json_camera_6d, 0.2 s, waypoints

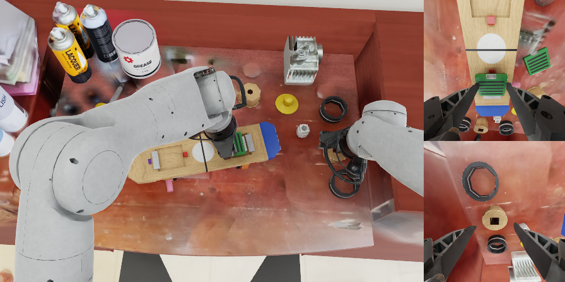R 322 18 961, 5 12 99, -99 -15 6, 81. L 38 3 956, 22 34 92, -19 -90 38, 59. Camera 972, 0 -38 -93
{"right": {"position": [0.322, 0.018, 0.961], "rotation": [-0.157, 0.981, -0.115, -0.987, -0.150, 0.064], "gripper": 0.081}, "left": {"position": [0.038, 0.003, 0.956], "rotation": [-0.957, 0.259, 0.130, -0.193, -0.904, 0.381], "gripper": 0.059}}

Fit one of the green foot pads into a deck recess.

{"right": {"position": [0.322, 0.018, 0.961], "rotation": [-0.158, 0.981, -0.116, -0.986, -0.151, 0.064], "gripper": 0.080}, "left": {"position": [0.040, 0.004, 0.957], "rotation": [-0.955, 0.262, 0.137, -0.193, -0.904, 0.381], "gripper": 0.019}}
